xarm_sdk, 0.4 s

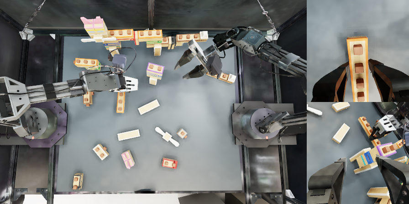R 193 -117 166, -45 75 -49, 52 67 54, 48. L 155 126 41, 15 2 -99, -5 -100 -3, 31. Camera 0 0 850, 11 -2 -99, 0 -100 2
right.set_servo_cartesian([192.9, -116.8, 166.1, 132.6, -43.3, 178.9])
right.set_gripper_position(757)
left.set_servo_cartesian([155.4, 125.9, 41.4, -178.3, -8.7, -2.9])
left.set_gripper_position(494)

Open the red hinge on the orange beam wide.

right.set_servo_cartesian([192.9, -116.8, 166.3, 132.5, -43.3, 178.9])
right.set_gripper_position(770)
left.set_servo_cartesian([111.1, 94.1, 78.1, -179.5, -8.7, -19.4])
left.set_gripper_position(0)
